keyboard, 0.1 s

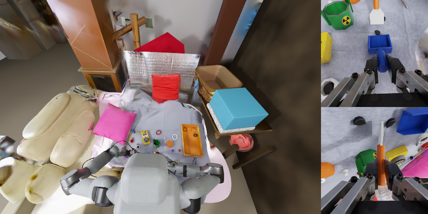R -17 1246 449, -32 68 67, -94 -34 -11, 14. L -175 1276 429, 76 65 10, 13 0 -99, 15. Camera 1330, 1 76 65, 100 -2 0

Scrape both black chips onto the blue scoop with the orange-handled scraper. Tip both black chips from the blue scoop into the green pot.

R> x14 L> x15
